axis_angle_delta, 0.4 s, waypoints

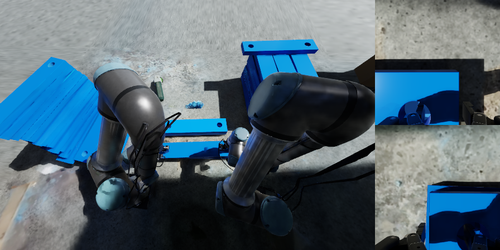R 316 -226 58, 0 0 -100, -13 99 0, 56. L 256 242 62, 0 0 -100, -13 99 0, 55. Camera 84 -10 968, 40 9 -91, 10 -99 -5

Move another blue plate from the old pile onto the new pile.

right position: 0.1 0.0 -0.3; rotation: 0.10 0.56 0.82 0.1; gripper: 1.6
left position: 0.0 -0.1 -0.2; gripper: 1.5
